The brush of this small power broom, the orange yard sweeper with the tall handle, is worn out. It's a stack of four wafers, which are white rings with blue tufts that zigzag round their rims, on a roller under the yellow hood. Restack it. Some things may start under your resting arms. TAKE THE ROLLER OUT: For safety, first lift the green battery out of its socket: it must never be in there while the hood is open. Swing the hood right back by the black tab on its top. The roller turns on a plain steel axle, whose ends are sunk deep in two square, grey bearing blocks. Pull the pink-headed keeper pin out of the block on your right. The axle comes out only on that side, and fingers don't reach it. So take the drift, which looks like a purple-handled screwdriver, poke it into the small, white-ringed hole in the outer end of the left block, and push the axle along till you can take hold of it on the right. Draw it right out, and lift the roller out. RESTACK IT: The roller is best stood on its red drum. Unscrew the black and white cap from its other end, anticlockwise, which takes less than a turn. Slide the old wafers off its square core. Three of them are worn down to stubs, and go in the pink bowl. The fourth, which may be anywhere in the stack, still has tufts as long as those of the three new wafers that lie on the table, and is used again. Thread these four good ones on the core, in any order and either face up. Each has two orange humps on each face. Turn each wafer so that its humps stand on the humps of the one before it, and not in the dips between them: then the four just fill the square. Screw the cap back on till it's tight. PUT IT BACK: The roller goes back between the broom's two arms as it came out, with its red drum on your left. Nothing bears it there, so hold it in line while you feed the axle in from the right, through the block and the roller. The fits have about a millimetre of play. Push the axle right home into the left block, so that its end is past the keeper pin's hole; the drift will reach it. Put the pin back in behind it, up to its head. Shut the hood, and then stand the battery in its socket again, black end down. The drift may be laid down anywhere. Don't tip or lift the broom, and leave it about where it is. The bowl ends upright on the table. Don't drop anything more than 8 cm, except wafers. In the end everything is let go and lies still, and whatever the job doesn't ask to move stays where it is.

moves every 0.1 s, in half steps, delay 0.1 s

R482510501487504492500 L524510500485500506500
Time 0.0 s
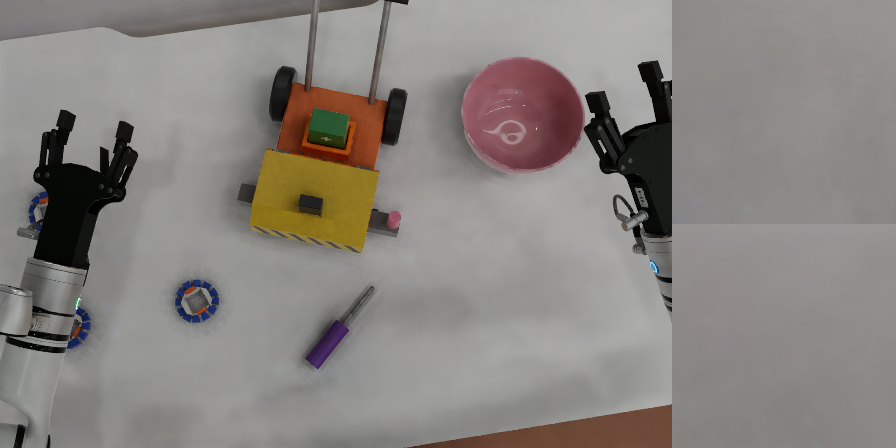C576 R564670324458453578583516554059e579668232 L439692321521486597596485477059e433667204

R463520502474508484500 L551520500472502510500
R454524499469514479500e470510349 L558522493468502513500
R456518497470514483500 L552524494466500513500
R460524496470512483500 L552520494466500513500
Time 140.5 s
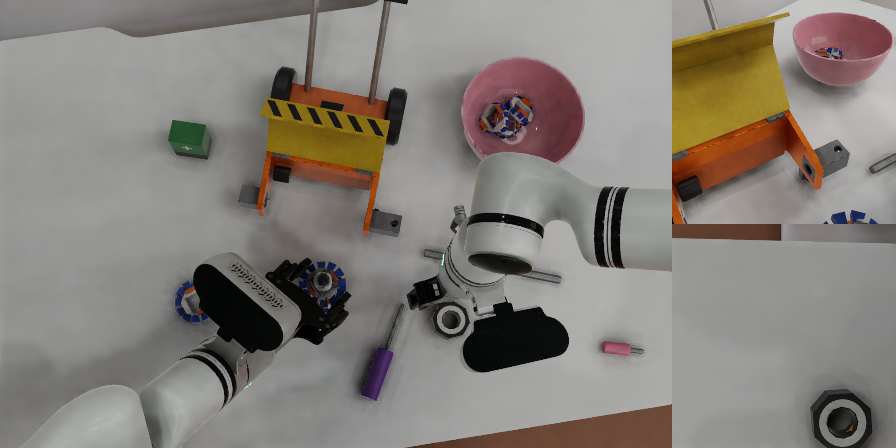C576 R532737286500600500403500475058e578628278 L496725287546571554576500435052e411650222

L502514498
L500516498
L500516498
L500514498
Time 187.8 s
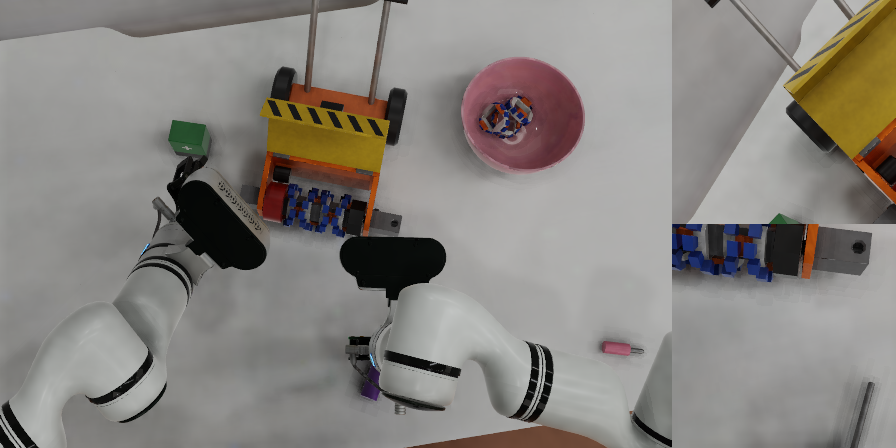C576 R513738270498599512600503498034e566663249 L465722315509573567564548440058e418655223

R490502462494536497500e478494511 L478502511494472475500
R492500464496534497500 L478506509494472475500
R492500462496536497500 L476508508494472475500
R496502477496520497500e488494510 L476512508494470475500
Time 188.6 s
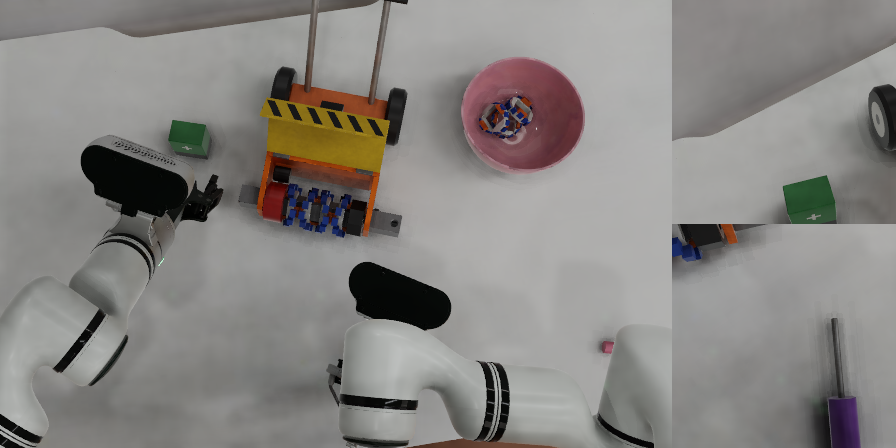C576 R510738260503600508593500464034e560662251 L455725319508576565594515470058e420658220

Re507480532 L489510504498486486500
Re506474539 L491510505498488489500
R503498505 L491510503498488489500
L493508505498488489500
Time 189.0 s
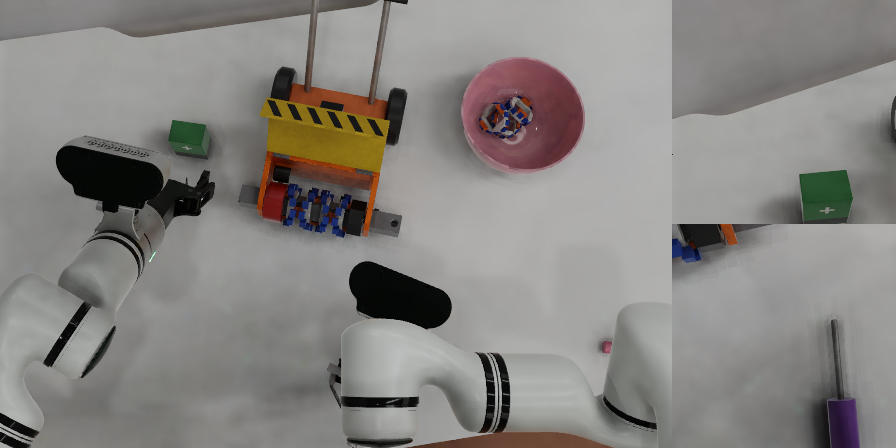C576 R511738260503600508594500465034e560659255 L453727320509576564598506480058e421659219

L491510505498488489500
Re501474535 L496506501499492494500
Re501476533
hold
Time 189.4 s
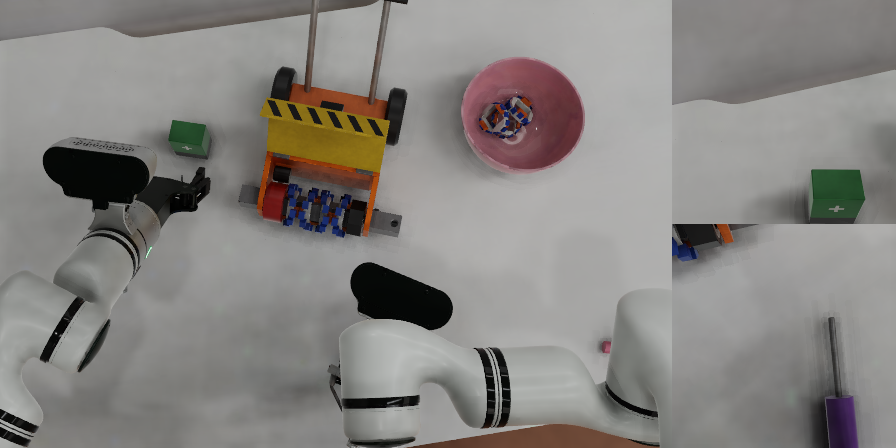C576 R511738260503600508593500464034e560658257 L451728320509576564599500486058e422659219

hold
hold
R503512507
R506522515
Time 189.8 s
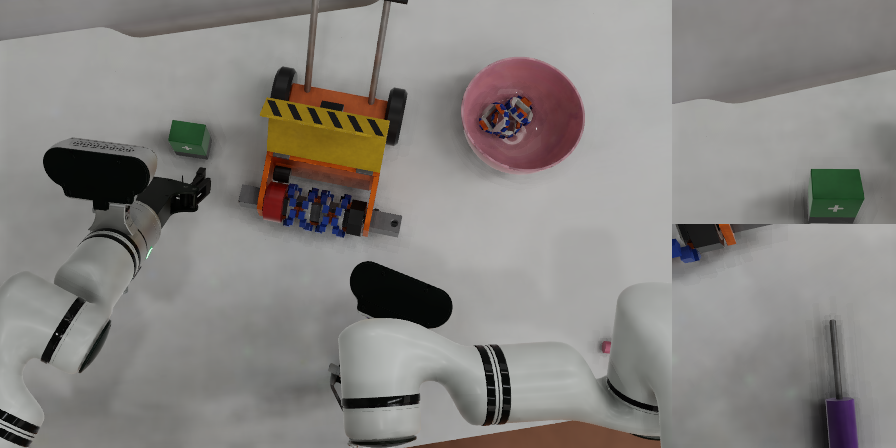C576 R511738260503600508594500465034e560657258 L452728320509576564599500486058e422659219

R510522516
R507514509e505484521
R505512507e500480522
R503512507
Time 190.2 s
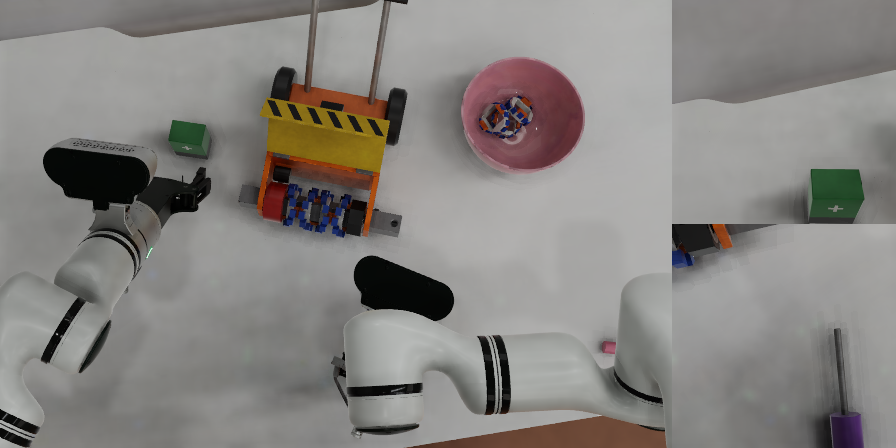C576 R512742262503600508594500465034e561656260 L452728320509576564599500486058e422659219

R503514505
R503514505
R502514502e498488514
R502514502e495486515
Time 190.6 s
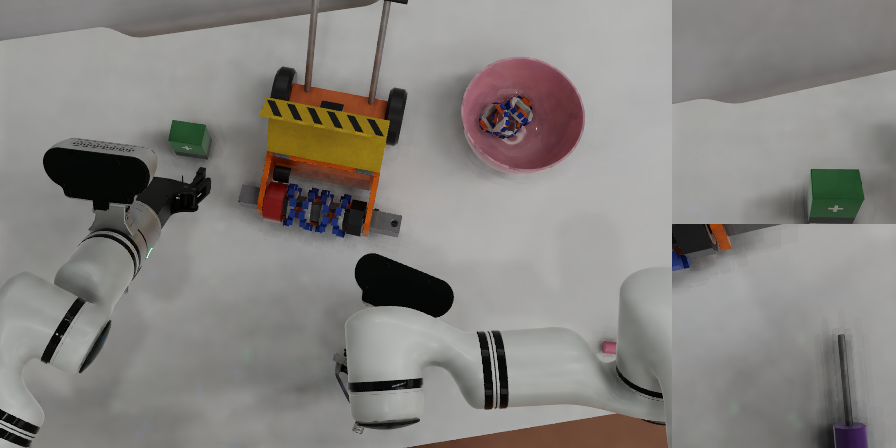C576 R512745263503600508594500465034e561655261 L452728320509576564599500486058e422659219

R503508505
R504504503500500500466
R502500502500500500466
R502500500500500500479
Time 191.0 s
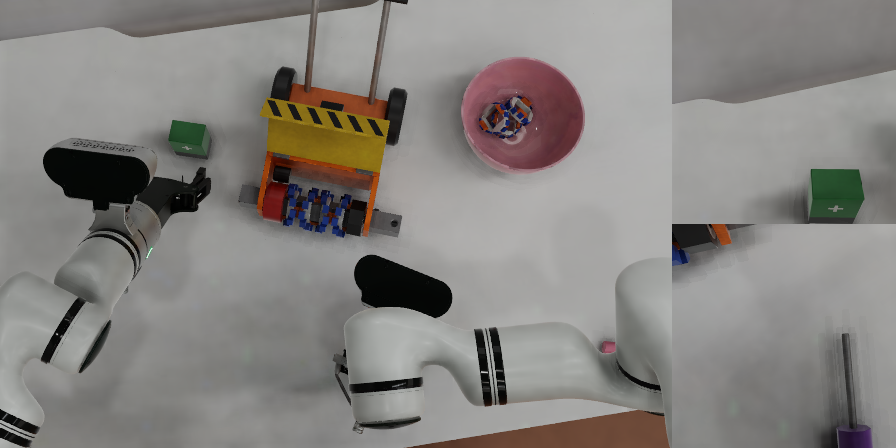C576 R512746264503600508594500465020e561653262 L452728320509576564599500486058e422659219

R502500500500500500482
R502500500500500500482
R502500500500502500482
hold
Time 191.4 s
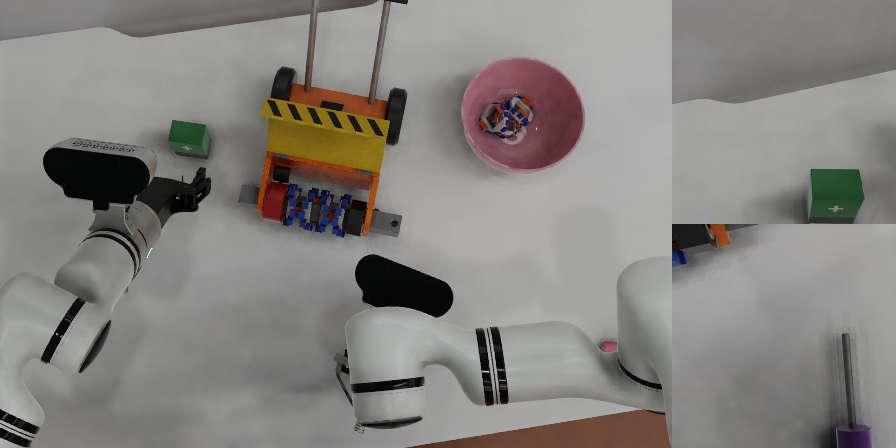C576 R512746264503600508594500465019e561653262 L452728320509576564599500486058e422659219

hold
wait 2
R504482503500496500490
R510464504500490500490
R522470512502478500490
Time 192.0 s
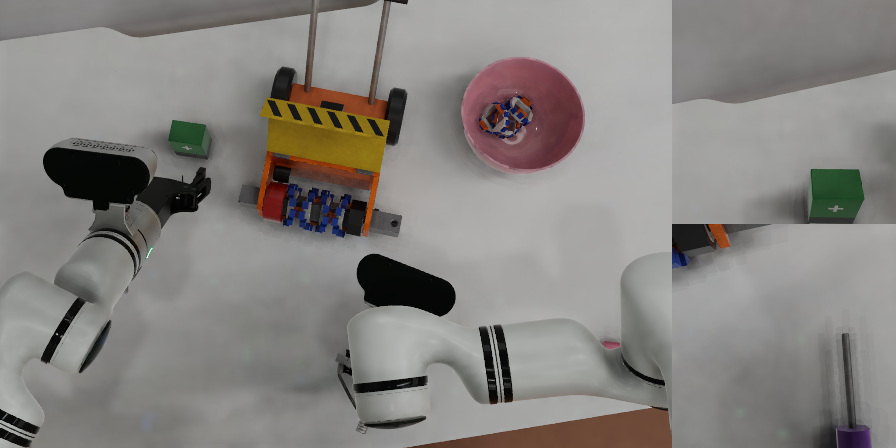C576 R513744264503600508594500467019e562652263 L452728320509576564599500486058e422659219

R536482516500468498490
R544492515500466498490
R542496515500464500490
R544500515500464500490
